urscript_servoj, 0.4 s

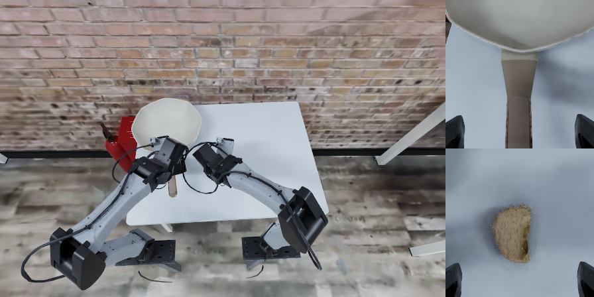R joints 44 82 58 -42 30 47, 291 -67 137, 61 -12 -78, -17 -99 2, 87. L joints -33 68 59 -53 -25 -38, 273 139 182, 59 12 -80, 20 -98 -1, 81. Camera -127 -39 950, 51 -3 -86, -4 -100 1
servoj([0.7621, 1.4302, 1.0183, -0.7300, 0.5315, 0.8152]) # right
rq_move(29) # right
servoj([-0.5734, 1.1822, 1.0211, -0.9172, -0.4347, -0.6589]) # left
rq_move(45) # left

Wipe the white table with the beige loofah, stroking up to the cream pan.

servoj([0.7008, 1.6416, 0.9527, -0.4465, 0.5223, 0.8093]) # right
rq_move(26) # right
rq_move(43) # left
